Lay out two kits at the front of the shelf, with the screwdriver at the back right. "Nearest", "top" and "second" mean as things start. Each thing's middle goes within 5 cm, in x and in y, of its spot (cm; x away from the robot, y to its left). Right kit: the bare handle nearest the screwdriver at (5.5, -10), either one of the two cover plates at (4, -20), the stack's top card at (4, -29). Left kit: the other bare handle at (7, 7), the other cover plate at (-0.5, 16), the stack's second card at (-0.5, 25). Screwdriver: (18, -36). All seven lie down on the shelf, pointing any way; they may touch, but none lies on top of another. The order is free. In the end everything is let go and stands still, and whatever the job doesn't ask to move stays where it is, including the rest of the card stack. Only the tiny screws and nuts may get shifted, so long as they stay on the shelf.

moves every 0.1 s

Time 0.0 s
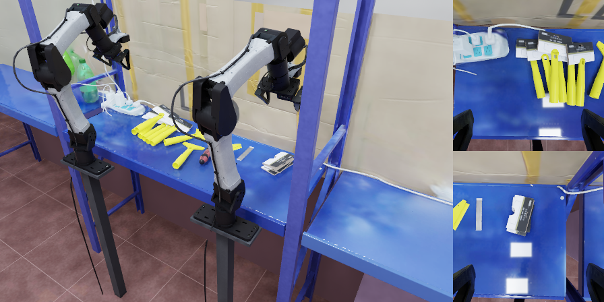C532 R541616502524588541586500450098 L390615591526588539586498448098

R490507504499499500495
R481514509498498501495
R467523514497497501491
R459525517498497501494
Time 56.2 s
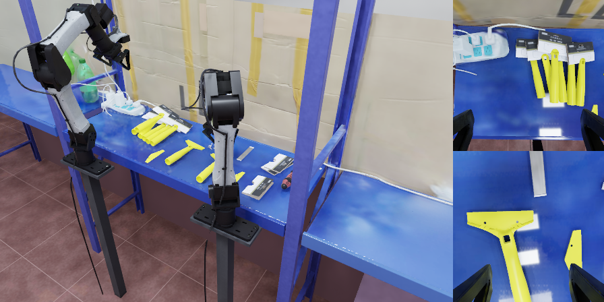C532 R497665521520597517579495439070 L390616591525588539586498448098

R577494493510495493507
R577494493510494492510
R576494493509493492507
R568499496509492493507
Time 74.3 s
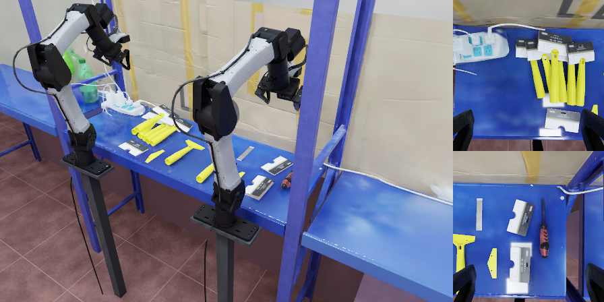C532 R540616502524588541586500450097 L390616591526588539585498448098

hold
hold
hold
hold
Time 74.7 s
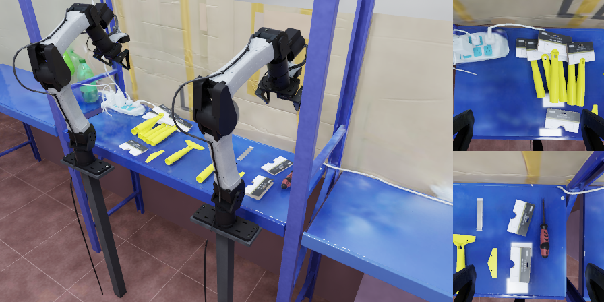C532 R540616502524588541587500450097 L390616591526588539585498448098

hold
hold
hold
hold
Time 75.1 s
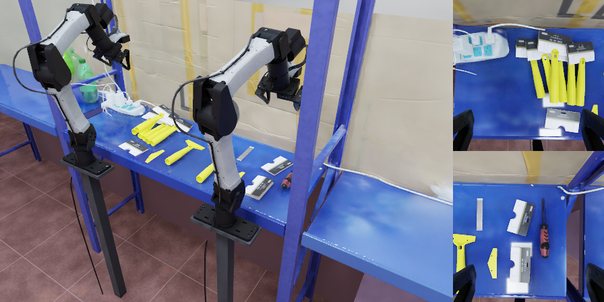C532 R540616502524588541587500450097 L390616591526588539586498448098

hold
hold
hold
hold
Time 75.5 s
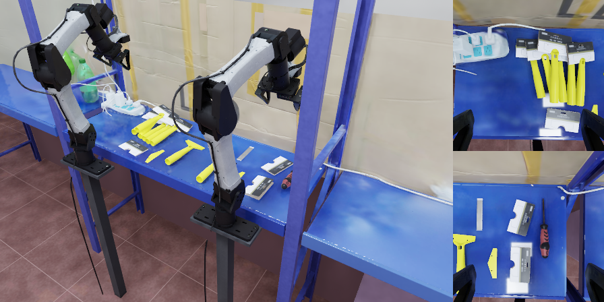C532 R540616502524588541587500450097 L390616591526588539586498448098

done
